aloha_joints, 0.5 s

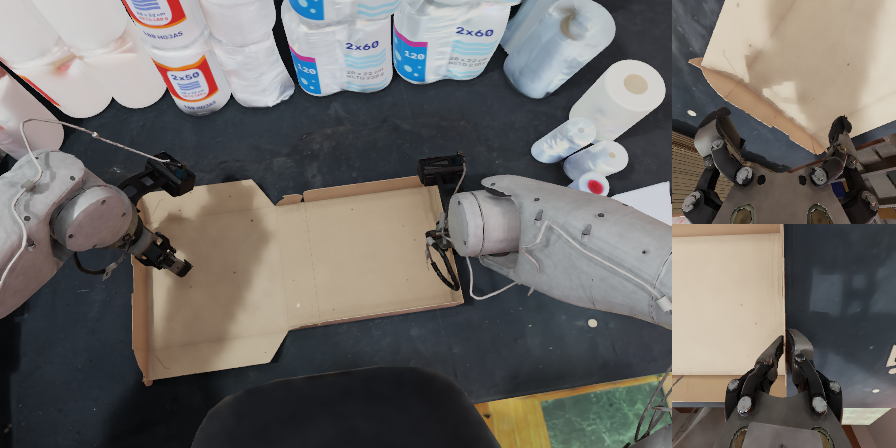R joints -108 66 104 -120 75 26 28, 378 -235 36, 21 0 -98, -1 -100 0, 2. L joints 120 58 -118 -100 -36 -12 -57, 421 237 81, 5 -4 -100, -71 -70 -1, 120. Camera 188 -18 801, 30 -5 -95, -15 -99 0
[2.096, 1.004, -2.060, -1.747, -0.629, -0.214, -0.997, 1.00, -1.880, 1.153, 1.821, -2.100, 1.313, 0.455, 0.484, 0.02]

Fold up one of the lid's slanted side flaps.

[2.376, 1.196, -2.208, -1.295, -0.362, -0.815, -0.931, 1.00, -1.880, 1.153, 1.821, -2.101, 1.313, 0.455, 0.483, 0.00]
